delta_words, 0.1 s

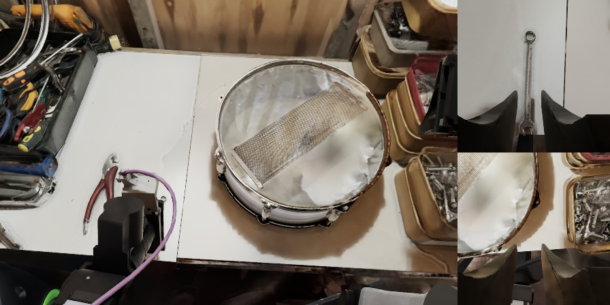R 316 396 235, 6 89 45, 99 0 -13, 26. L -162 645 141, 3 73 69, 100 0 -4, 26. Camera 703, 0 90 43, 100 0 0

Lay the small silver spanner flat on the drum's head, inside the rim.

R left 7 up 1 near 5 ccw 1 tipleft 2 open 1 L left 6 down 13 near 3 cw 2 tipleft 1 open 1
